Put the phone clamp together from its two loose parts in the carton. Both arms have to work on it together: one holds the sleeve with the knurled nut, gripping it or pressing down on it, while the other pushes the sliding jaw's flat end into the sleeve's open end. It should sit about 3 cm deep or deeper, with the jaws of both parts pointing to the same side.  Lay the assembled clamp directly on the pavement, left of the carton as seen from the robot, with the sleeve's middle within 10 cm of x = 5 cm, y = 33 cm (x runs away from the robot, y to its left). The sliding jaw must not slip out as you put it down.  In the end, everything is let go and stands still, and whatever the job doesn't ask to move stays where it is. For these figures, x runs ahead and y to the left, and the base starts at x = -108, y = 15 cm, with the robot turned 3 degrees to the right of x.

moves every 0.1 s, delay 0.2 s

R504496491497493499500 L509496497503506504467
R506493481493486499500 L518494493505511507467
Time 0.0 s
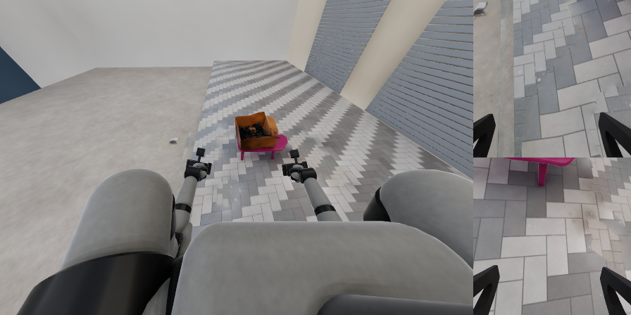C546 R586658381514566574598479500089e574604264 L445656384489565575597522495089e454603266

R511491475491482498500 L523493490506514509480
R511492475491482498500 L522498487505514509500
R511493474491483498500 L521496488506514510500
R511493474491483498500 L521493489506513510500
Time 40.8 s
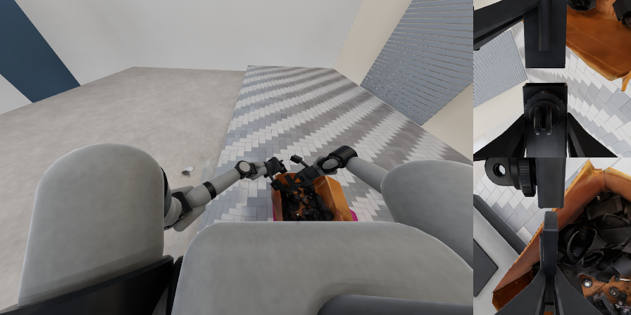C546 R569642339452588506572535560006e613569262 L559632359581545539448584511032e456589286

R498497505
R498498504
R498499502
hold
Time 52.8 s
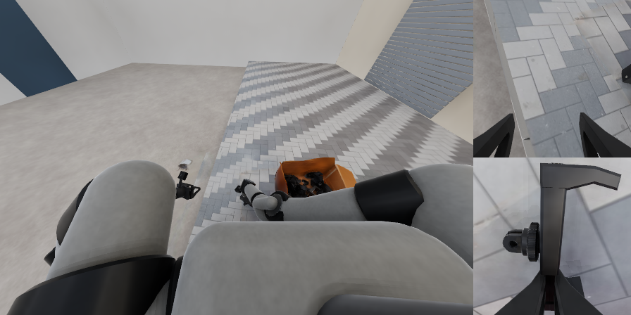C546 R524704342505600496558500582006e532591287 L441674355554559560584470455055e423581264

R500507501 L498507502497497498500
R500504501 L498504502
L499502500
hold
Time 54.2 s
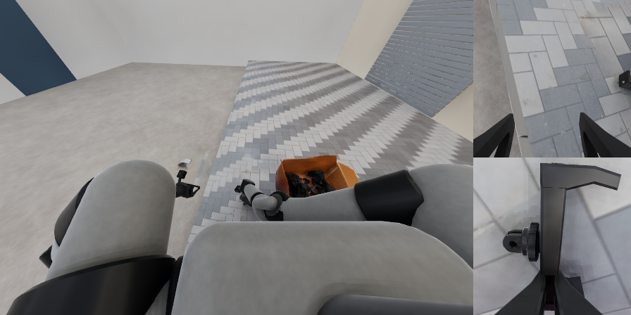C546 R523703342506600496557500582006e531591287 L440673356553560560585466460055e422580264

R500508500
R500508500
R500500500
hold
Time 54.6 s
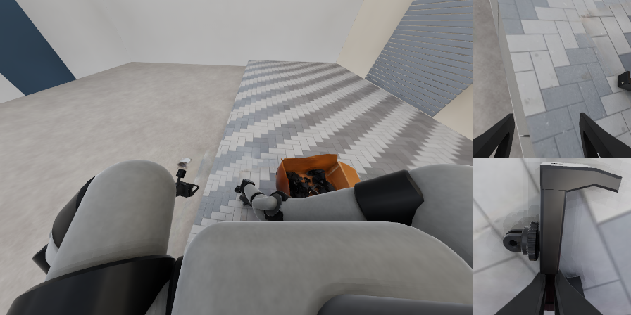C546 R523703342506600496557500582006e531591287 L440671356553560560585466460055e421578264

hold
L503497500
L501498500
R500500500500500500540
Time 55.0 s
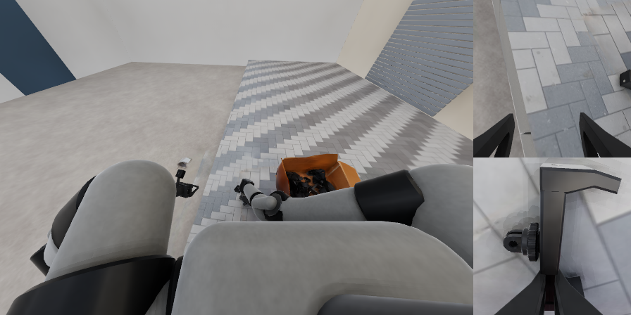C546 R523703342507600496557500582006e531591287 L439671355552561560585466461055e420578264

R500500500500500500540
R501500500500500500540
R501500500500500500528
R500500500500500499515
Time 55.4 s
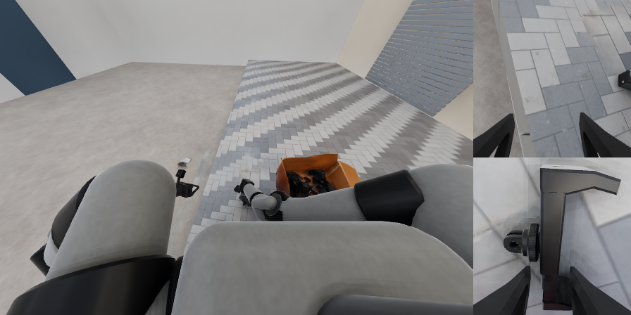C546 R523703342506600496557500582041e531591287 L440671356552561560585466460055e420578264

R501499499500500499507
R500500500
hold
hold
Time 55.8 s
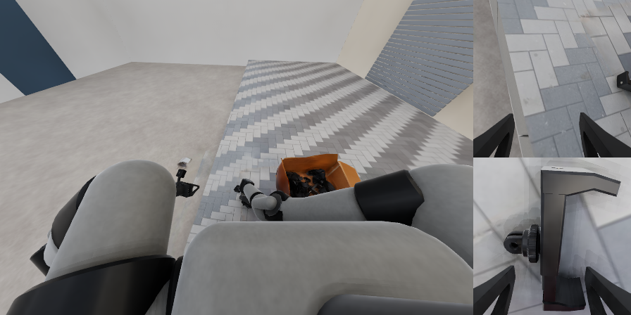C546 R523703342506600496557500582061e531590287 L440671356553560560585466460055e420578264

R501493500
R501487500
R501471500
R501457501 L502495503
R502441508e529416561 L500498502
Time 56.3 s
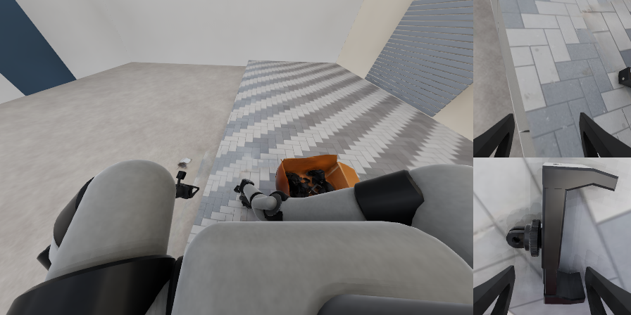C546 R523703342506600496557500582061e531591287 L440674355552562559585466460055e421579264

R506431521504500499500e520421545
R509455522505500498500 L499502499
R507485513503500499500
R503501498
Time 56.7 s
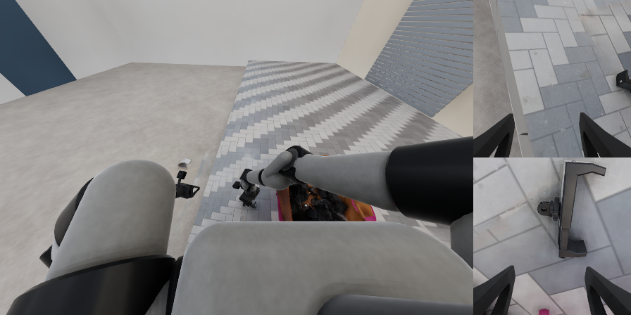C546 R521686341506600495557500582061e540565306 L440674355553561559585465460055e422580264

R499502496
R499500498
R499500498
hold
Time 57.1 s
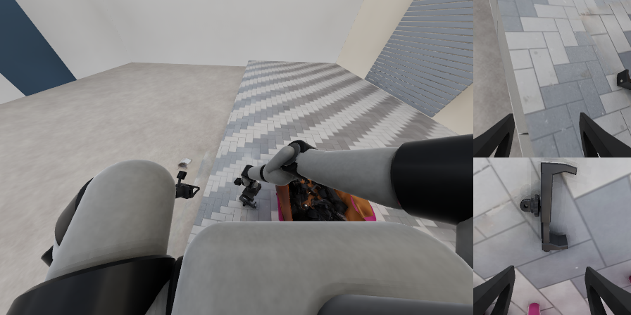C546 R523684343507600497557498582061e541562307 L440674355553561559585466460055e422580264

hold
hold
hold
hold
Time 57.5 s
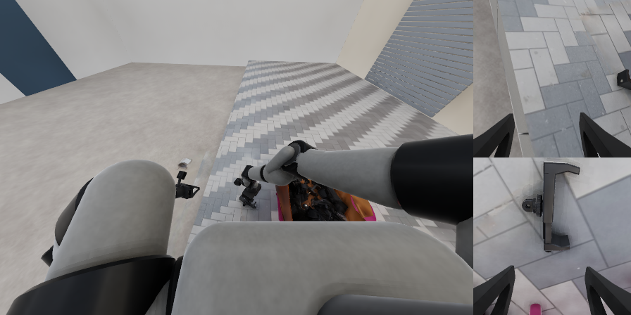C546 R523684343507600497557499582061e541562307 L440674355553561559585466460055e422580264

hold
hold
hold
hold
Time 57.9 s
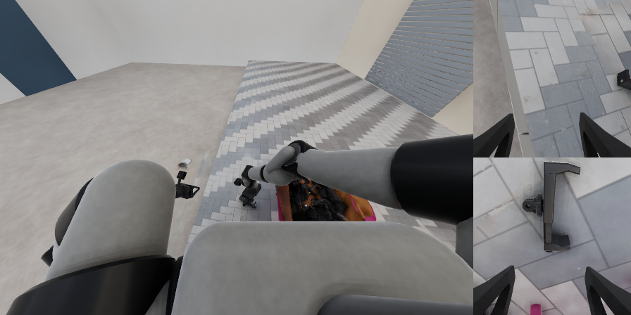C546 R523684343507600497557499582061e541562307 L440674355553561559585466460055e422580264

hold
hold
hold
hold
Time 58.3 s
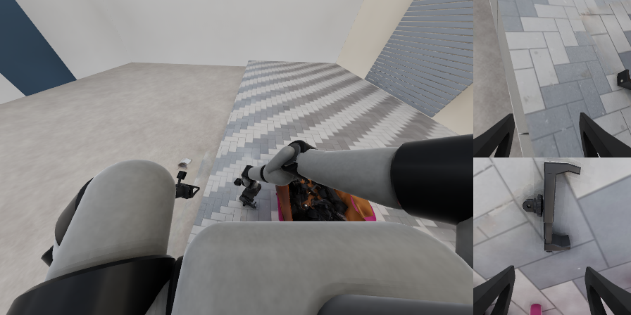C546 R523685343506600497557499582061e541562307 L440674355553561559585466460055e422580264

done
